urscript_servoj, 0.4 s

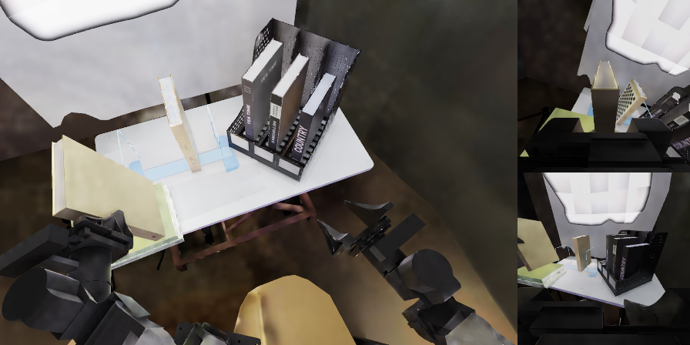R joints 42 79 32 42 -3 0, 304 40 165, 70 71 -8, 72 -70 0, 74. L joints 71 48 43 -14 39 -8, 192 467 233, 84 49 -25, 55 -77 34, 24. Camera 93 168 744, 44 8 -90, 19 -98 0
servoj([0.7415, 1.3794, 0.5656, 0.7307, -0.0591, -0.0084]) # right
rq_move(0) # right
servoj([1.2441, 0.8315, 0.7434, -0.2488, 0.6876, -0.1372]) # left
rq_move(171) # left

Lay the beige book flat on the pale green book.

servoj([1.4352, 1.0391, 0.9084, -0.3879, 0.8885, -0.4022]) # left
rq_move(255) # left
